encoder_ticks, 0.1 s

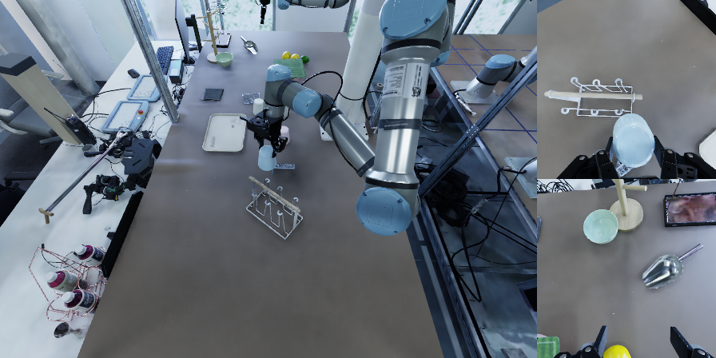R joints 89 -95 100 -81 138 12, 496 -766 245, 15 7 -99, -3 -100 -7, 88. L joints -54 -92 -134 -73 -113 -101, 409 470 275, 12 17 -98, 82 -57 0, 62. Camera 376 1125 1004, 3 -58 -81, -100 -4 -1
3064,970,3185,1126,3613,2188,88,1436,996,524,1217,757,899,62

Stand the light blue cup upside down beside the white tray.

3064,970,3185,1126,3613,2188,88,1515,842,685,1187,804,828,21
